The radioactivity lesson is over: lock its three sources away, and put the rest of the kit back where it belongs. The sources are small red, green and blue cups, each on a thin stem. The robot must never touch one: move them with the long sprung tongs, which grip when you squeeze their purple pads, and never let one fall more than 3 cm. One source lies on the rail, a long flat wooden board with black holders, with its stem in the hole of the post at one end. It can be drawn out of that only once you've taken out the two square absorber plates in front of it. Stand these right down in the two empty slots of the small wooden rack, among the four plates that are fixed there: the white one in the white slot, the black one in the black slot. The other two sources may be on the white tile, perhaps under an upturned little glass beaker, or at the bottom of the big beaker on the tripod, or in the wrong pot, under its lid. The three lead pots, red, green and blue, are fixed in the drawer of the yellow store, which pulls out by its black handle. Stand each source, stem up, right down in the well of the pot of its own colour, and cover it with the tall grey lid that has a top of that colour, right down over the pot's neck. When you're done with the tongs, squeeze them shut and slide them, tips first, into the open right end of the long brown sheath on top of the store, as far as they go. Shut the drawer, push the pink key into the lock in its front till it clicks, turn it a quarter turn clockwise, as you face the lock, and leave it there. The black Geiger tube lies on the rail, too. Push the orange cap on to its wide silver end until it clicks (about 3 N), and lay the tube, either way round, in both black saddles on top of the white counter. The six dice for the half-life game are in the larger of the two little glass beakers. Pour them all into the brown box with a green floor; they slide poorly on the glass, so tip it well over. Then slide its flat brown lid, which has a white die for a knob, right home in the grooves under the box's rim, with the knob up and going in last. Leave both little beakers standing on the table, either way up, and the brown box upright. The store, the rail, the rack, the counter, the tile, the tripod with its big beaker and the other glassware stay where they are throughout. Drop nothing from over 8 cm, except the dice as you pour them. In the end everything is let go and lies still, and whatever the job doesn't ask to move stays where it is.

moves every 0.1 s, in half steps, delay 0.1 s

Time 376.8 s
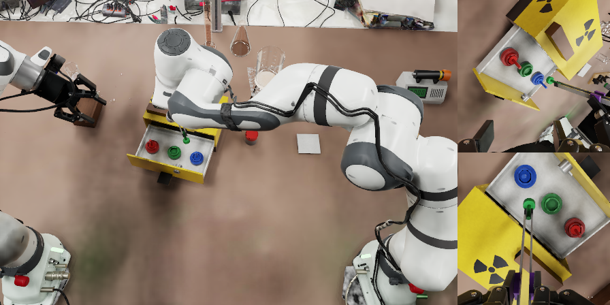C564 R458732406487597521414499450022e570649334 L406729397575564485561441553065e347623305

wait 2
R487506491
R470512483
R459516476
R454518475501502503490
R463516483
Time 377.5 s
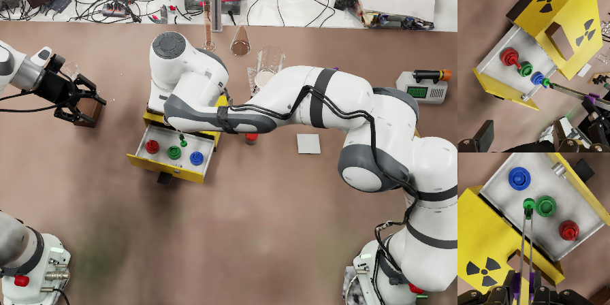C564 R455733403487597520414499448022e568650334 L406729397575564485561441553065e347623305

R469514492501506503490
R477512499503506502490
R480512501503506502490
R482512502503506502490
R484512506503506502490
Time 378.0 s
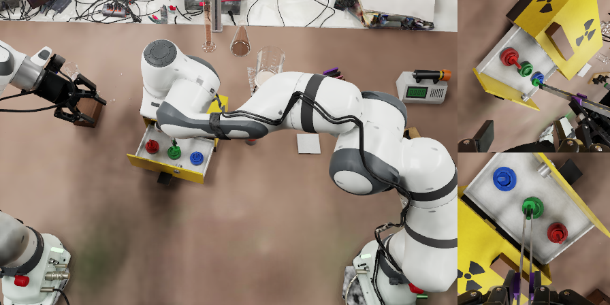C564 R449736400486597519415498448022e565653334 L406729397575564485561441553065e347623305

R488514511503506502490
R490514515503506502490
R493512515503506502490
R494508513504506500490
R495502511503506502490
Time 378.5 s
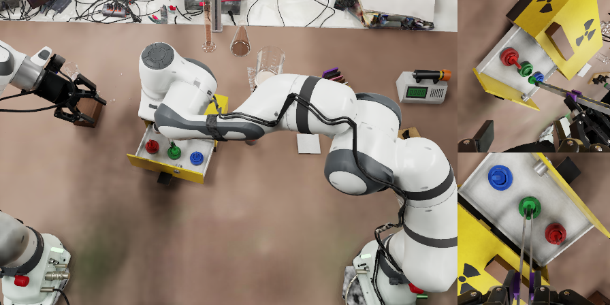C564 R448739400486597519415498448022e564655335 L406729397575564485561441553065e347623305

R495500511503504502490
R496498509504504500490
R499498509504504500490
R499498509504504500490
R500500507
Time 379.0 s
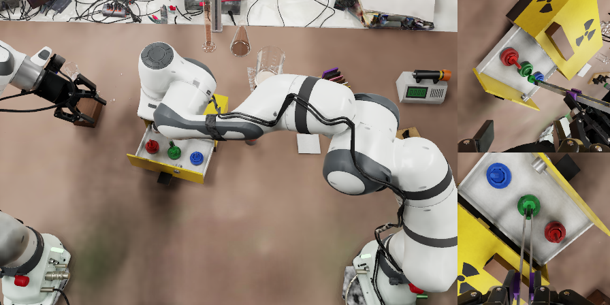C564 R447739401486597519414498449022e563656335 L406729397575564485561441553065e347623305

R498500506
R498500503
hold
hold
hold
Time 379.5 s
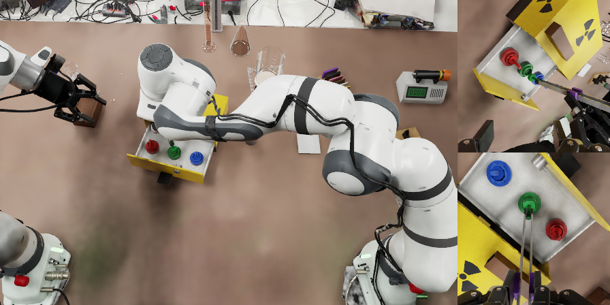C564 R447739401486597521413498450022e563656335 L406729397575564485561441553065e347623305

hold
R502506501
R502512501
R502518501
R500520500
R499518502
R500514504
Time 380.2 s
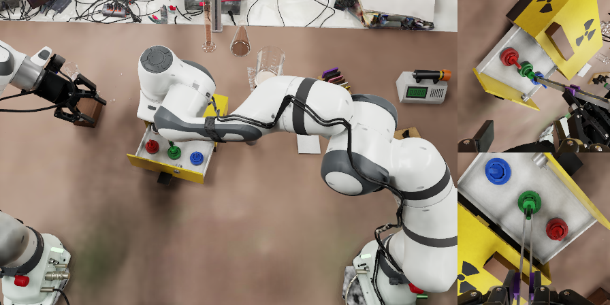C564 R447741402486597521414499450022e562657335 L406729397575564485561441553065e347623305

R500506504
hold
hold
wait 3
R500504500
R501506498
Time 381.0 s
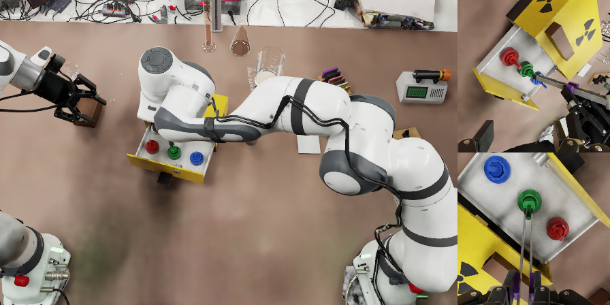C564 R447742403486597521413499450022e562658336 L406729397575564485561441553065e347623305

R501508498
R501508498
R501508498
R501508498
R501506498
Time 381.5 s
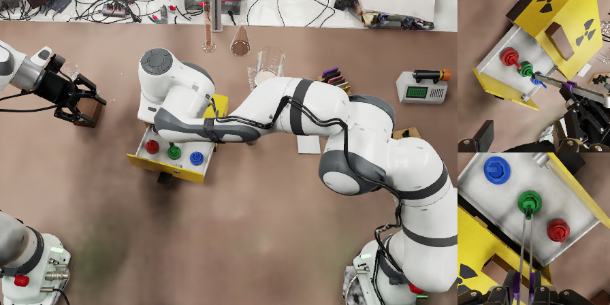C564 R447743403486597521414499450022e562658336 L406729397575564485561441553065e347623305

R501504498
hold
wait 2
R503500495503500502490
R507500490508500505490
R509498487512500508490
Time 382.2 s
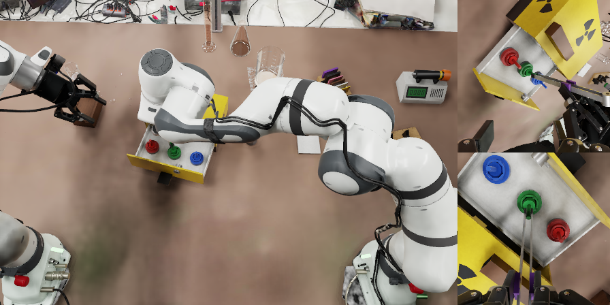C564 R446744403486597522414499450022e562658336 L406729397575564485561441553065e347623305

R515494481512500508490
R522490474510502507490
R526490471510502507490
R527492470510502507490
R527492470510502507490
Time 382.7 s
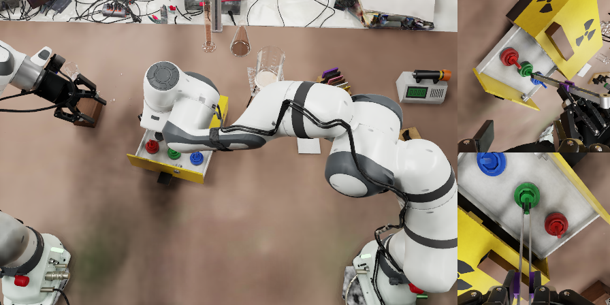C564 R446744402481594529414498449022e564654333 L406729397575564485561441553065e347623305

R528492471510502507490
R528494471510502507490
R528494471508502505490
R528496471508502505490
R527496472508502505490
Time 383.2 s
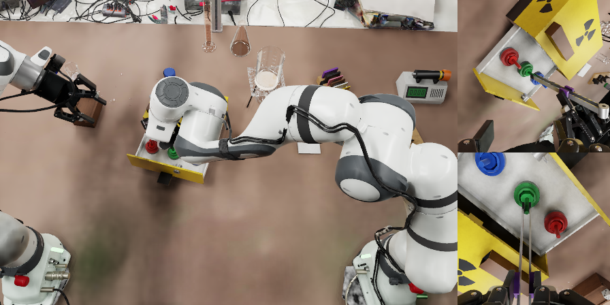C564 R447743399476590536414498449022e567649330 L406729397575564485561441553065e347623305

R528496471508502505490
R528496471508502505490
R528496471508502505490
R525498476505502503490
R523498479
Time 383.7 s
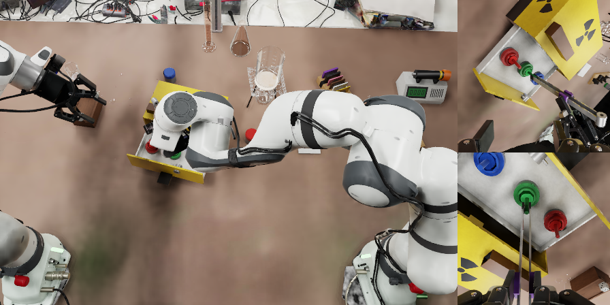C564 R449742397473586543414498449022e568646326 L406729397575564485561441553065e347623305

R521500483
R521500485
R521500485
R519500486
R515500488
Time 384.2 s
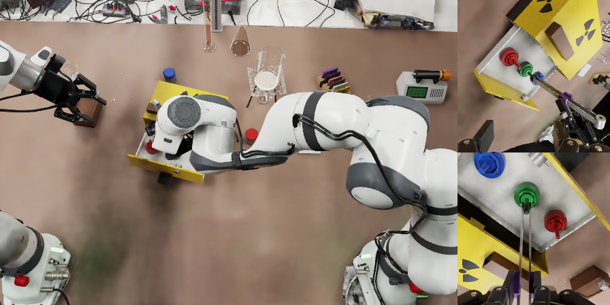C564 R450742395472586543414498449022e569644325 L406729397575564485561441553065e347623305

R512500493
R507500500
R505500503
R501500506
R500500507
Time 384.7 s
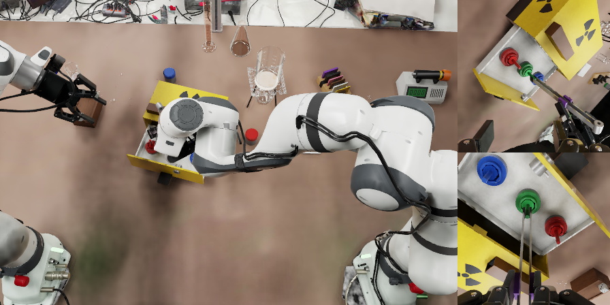C564 R452742394473586543414498449022e570643324 L406729397575564485561441553065e347623305

R500500507
R500500507
R500500507
R501500506
R500500504
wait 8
R498500503500500500514
R496500502500500500507
R496500502500500500507
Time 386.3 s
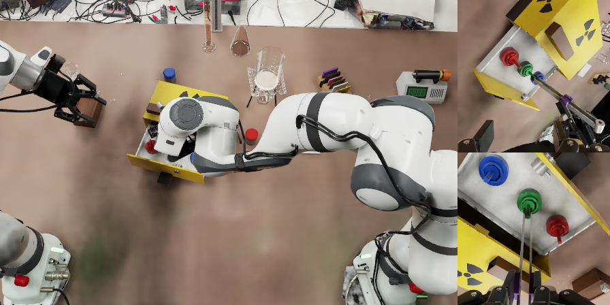C564 R452742394473586543414499450025e570643324 L406729397575564485561441553065e347623305

R493498500
R488498497
R489498495
R490500493
R490502493
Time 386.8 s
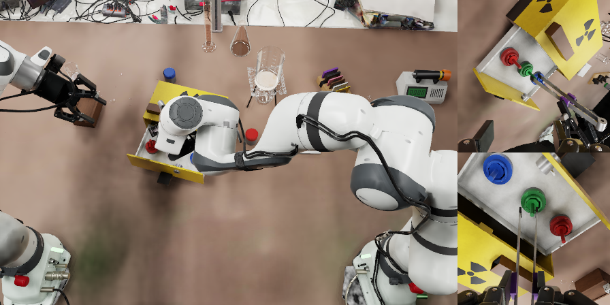C564 R453742395474586544413500450029e571643324 L406729397575564485561441553065e347623305

R490502493
R492502495
R495502497
hold
hold
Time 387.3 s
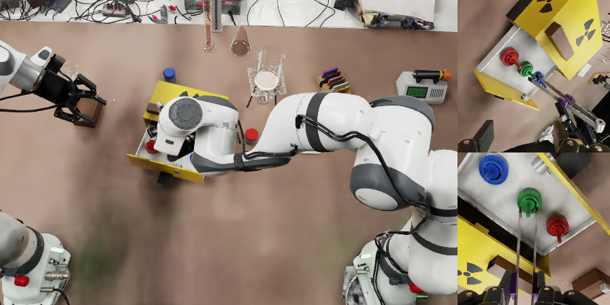C564 R452742394473586543414499449029e570643324 L406729397575564485561441553065e347623305

hold
R500472500
R502444501
R503404499
R511372498
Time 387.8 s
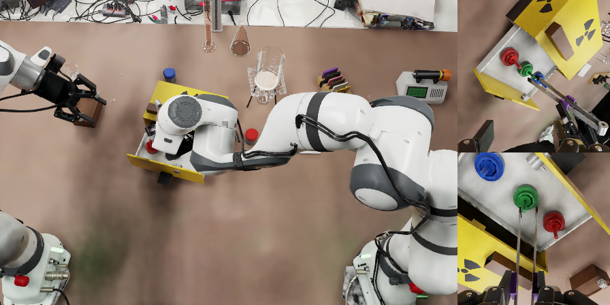C564 R450739395472586543413497450029e571643324 L406729397575564485561441553065e347623305

R525374497494508494500
R539390499488518492500
R548440503482530491495
R552482505478536490495
R551510507475544491493
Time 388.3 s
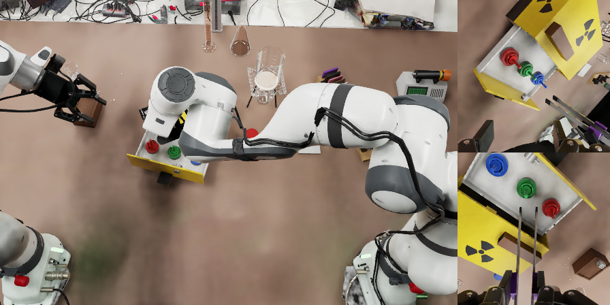C564 R452721395477589540409495459027e575639322 L406729397575564485561441553065e347623305

R547522509473548490500
R541526510472550491500
R536526514473550494500
R535526516474550495500
R537524517473550497500
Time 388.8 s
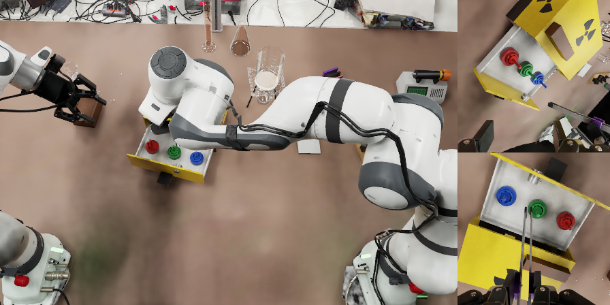C564 R460725395491596528401495487022e573641324 L406729397575564485561441553065e347623305

R540522516473550497493
R541520514472550499493
R542520513474550500491
R542520513473550501494
R543520511475552503492
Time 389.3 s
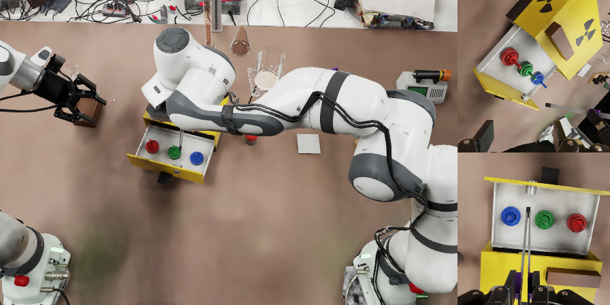C564 R466730396496599512402494518019e572644329 L406729397575564485561441553065e347623305

R545518512473552504492
R546518511475552505490
R548520507474550507490
R552524505476550508490
R553524503475550510490
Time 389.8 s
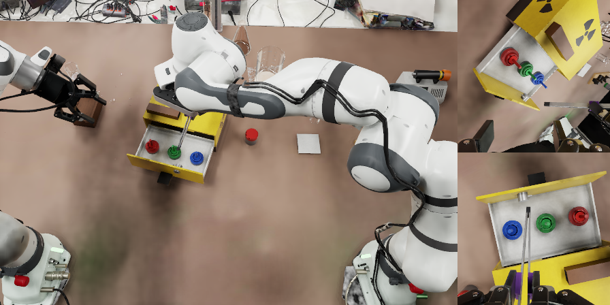C564 R471733398492600496412495548019e573645333 L406729397575564485561441553065e347623305

R556522503478552512490
R558518499479552515490
R562514497480552516490
R564510494482550517490
R566510490484550518490
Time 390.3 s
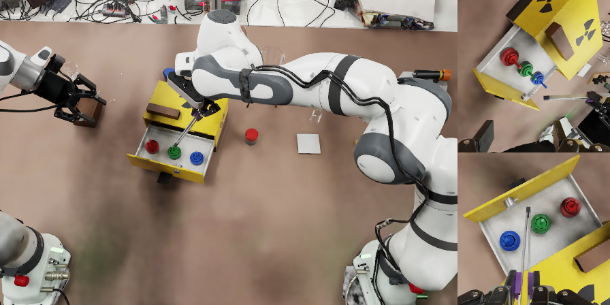C564 R475739401478596485431496573019e578643335 L406729397575564485561441553065e347623305

R566512490484550518490
R567512489485552519490
R565514488485552519490
R565514488487552520490
R565512485489550521490
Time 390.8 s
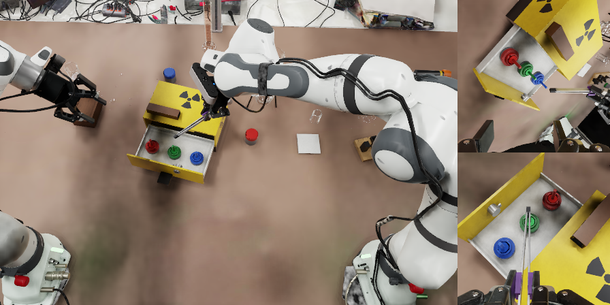C564 R482743404459590485458496591019e584638333 L406729397575564485561441553065e347623305

R563512484491548521490
R563510484493546522490
R563510484496546524490
R562510485498544525490
R564512486499544523490
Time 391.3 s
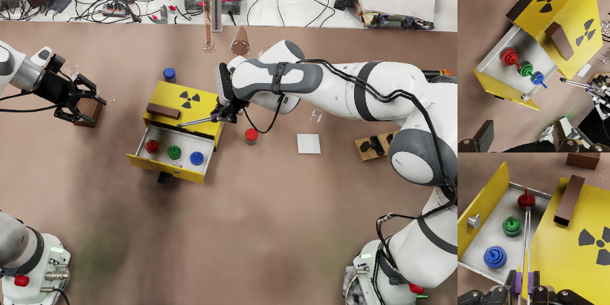C564 R488748405441581496491498600019e589634330 L406729397575564485561441553065e347623305

R563510488500544522490
R560510491500544522490
R558510492502544523490
R535522494502530516490
R514528497502518508490
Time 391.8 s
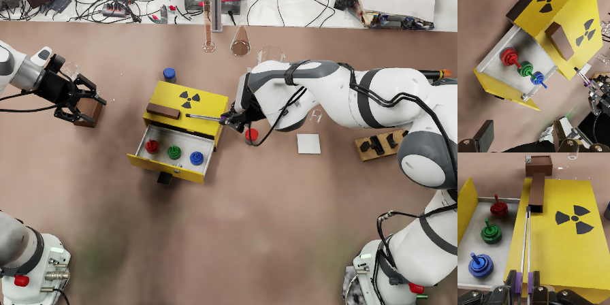C564 R495753406430570515521500598019e591633329 L406729397575564485561441553065e347623305

R498530499501510503490
R484530502
R478528507e485520531
R475522510e486520529
R478518512
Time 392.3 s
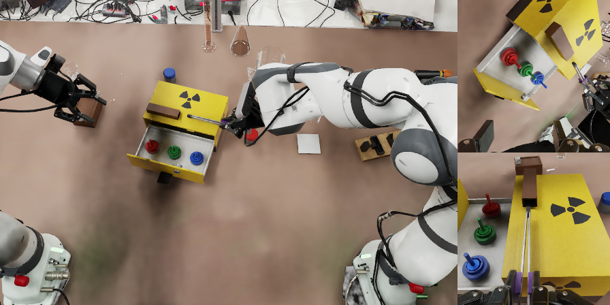C564 R494758405429568519528502596019e589634331 L406729397575564485561441553065e347623305

R488510511
R491506511
R491502511
R487500508
R485500509
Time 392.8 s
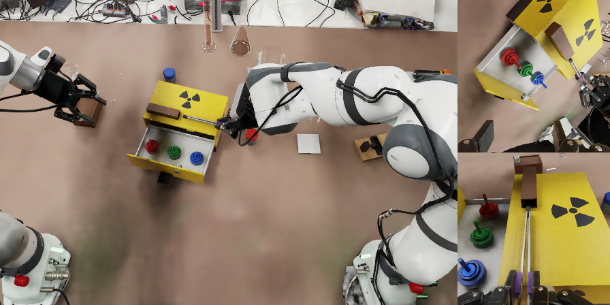C564 R491760406429568520528502596019e587637334 L406729397575564485561441553065e347623305

R490500508
R494502506
hold
hold
hold
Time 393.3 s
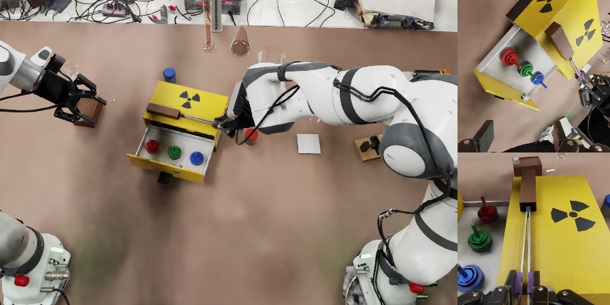C564 R489760407429568520528501596019e586638335 L406729397575564485561441553065e347623305

hold
hold
hold
hold
hold
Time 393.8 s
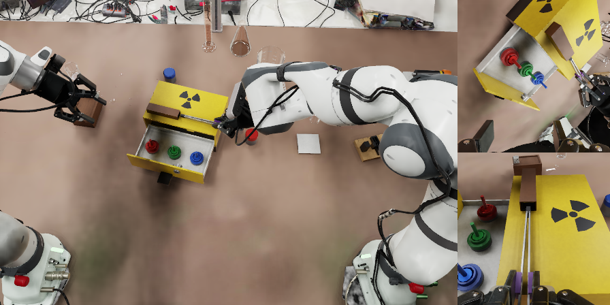C564 R489760407430568520528500596019e586638335 L406729397575564485561441553065e347623305

hold
hold
hold
hold
hold
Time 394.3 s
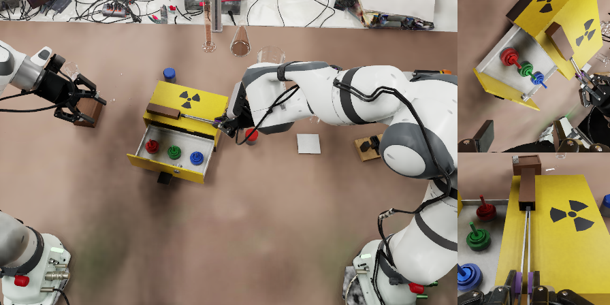C564 R489760407430568520528500596019e586638335 L406729397575564485561441553065e347623305

R498498499
R496498502499498502490
R493498503
R491498503
R492500502
R493502500
R492504502
R488504504
R483504504
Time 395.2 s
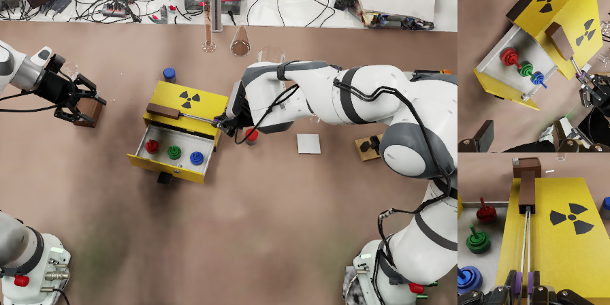C564 R488759408429568521528500596019e586638335 L406729397575564485561441553065e347623305

R482504505
R481506504
R477504506
R477504506
R477504506
R477504506
R477504506
R477504506
R478504505
R478502505
R478502505
R484498502498498499490
R490496501498498496490
R491496499
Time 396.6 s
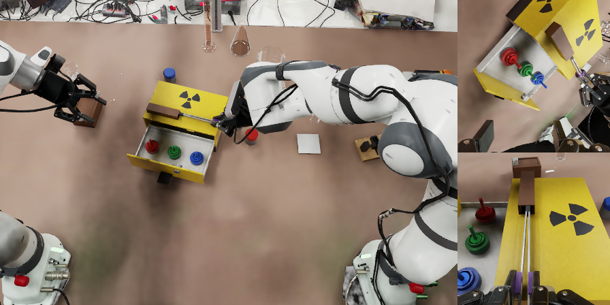C564 R488760408430568521528500596019e586638336 L406729397575564485561441553065e347623305

R495494497
R502492494496500495490
R504492493496500495490
R504492493
R504492493
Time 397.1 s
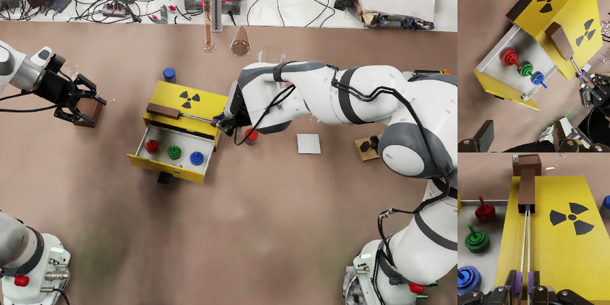C564 R488759408431570520528499596019e586638336 L406729397575564485561441553065e347623305

R503494495
R503496495
R503500495
R503502495
R503502495
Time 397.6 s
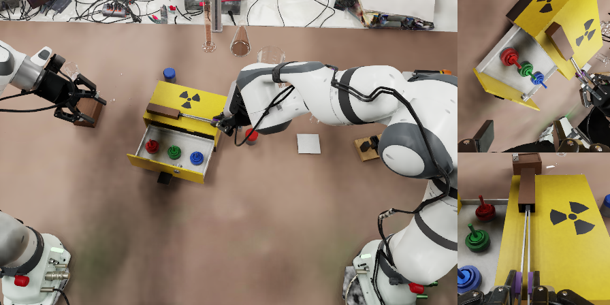C564 R488759408432570520528500596019e586638335 L406729397575564485561441553065e347623305

R503502495
R503502495
R503502495
R503502495
R503502495
R503502495
R503502495
R502500497
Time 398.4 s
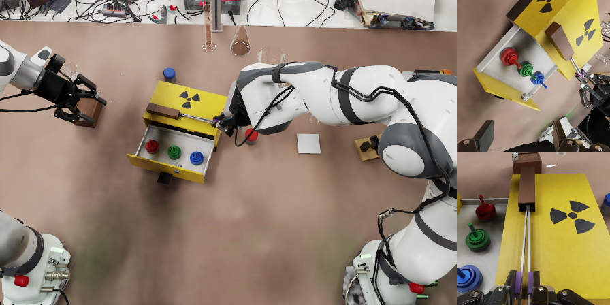C564 R488760408432570520528500596019e586638335 L406729397575564485561441553065e347623305

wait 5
R499498502
R494498501
R492500502
R489500502
R487500506
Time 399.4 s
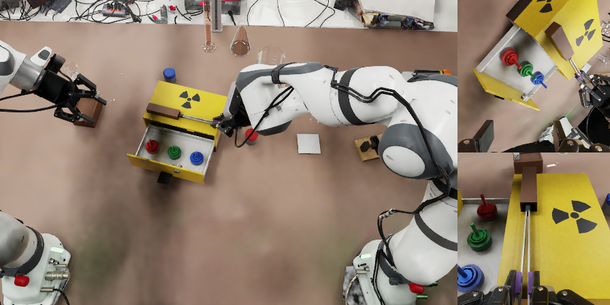C564 R488760407432571519527500596019e586638335 L406729397575564485561441553065e347623305

R485500509
R483500511
R480500513
R482500512
R484502514
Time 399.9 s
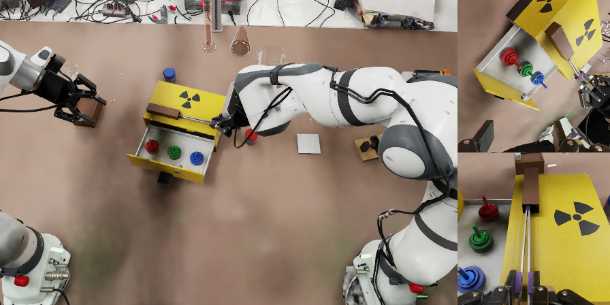C564 R487759407432571519527500596019e585638335 L406729397575564485561441553065e347623305

R485504512
R487504513
R487504513
R487504513
R487504513
R487504513
R489504510
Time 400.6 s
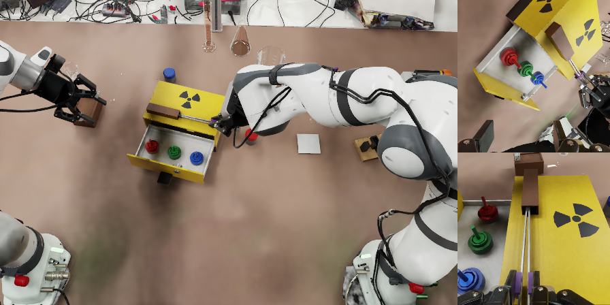C564 R486759407432571519527500596019e585638335 L406729397575564485561441553065e347623305

R494504506
R497504501
R502504497
R503504495
R503504495
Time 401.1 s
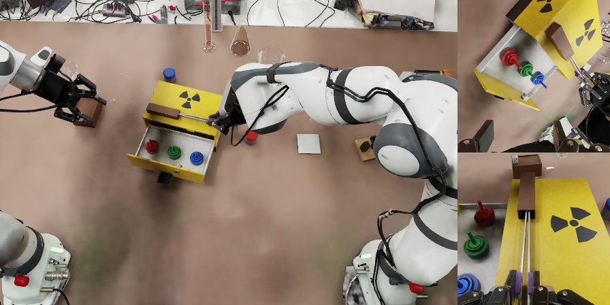C564 R484759409432570520528500596019e584640336 L406729397575564485561441553065e347623305

R503502495
R503502495
R503502495
R503502495
R503500495
R503500495
R504500498
R504500498
R504500498
R504500498
R504500498
R487500501
R470500506
R455500511
R442502520501500503490
R432502527
R427504531
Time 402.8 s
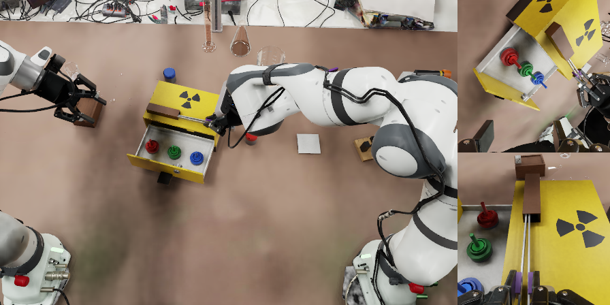C564 R481759408432570519527500596019e583641337 L406729397575564485561441553065e347623305

R423506534
R422504533
R425504530
R431504529501502503490
R442504527
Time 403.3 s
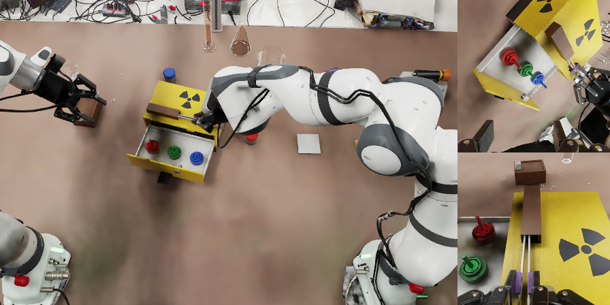C564 R471760411431570519527500596019e578645339 L406729397575564485561441553065e347623305

R448502526
R454500523
R460500522
R461500520
R463500521
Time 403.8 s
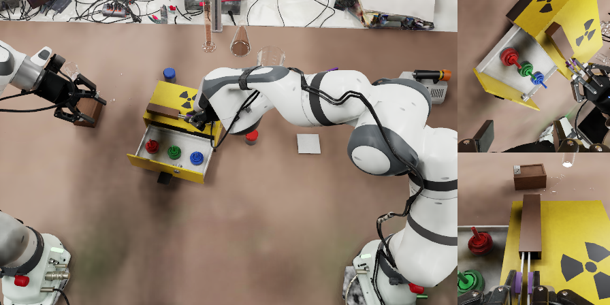C564 R465760412431570519526500596019e575649341 L406729397575564485561441553065e347623305

R461500520
R466500519
R472498518
R477498516
R480498516
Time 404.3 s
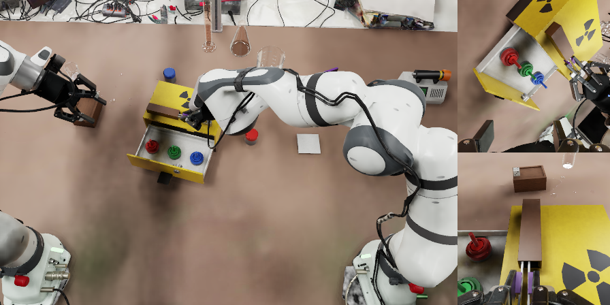C564 R463760413431570519527501596019e573651342 L406729397575564485561441553065e347623305

R481498514
R481498514
R484498514
R487498513
R485496512
